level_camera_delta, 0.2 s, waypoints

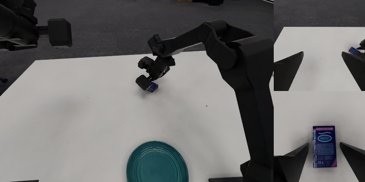R 38 435 517, -32 90 29, 67 0 74, 70. L -259 159 376, -3 64 77, 100 1 4, 86. Camera 460, -3 69 73, 100 4 0

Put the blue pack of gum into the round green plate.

R499507502500500499478
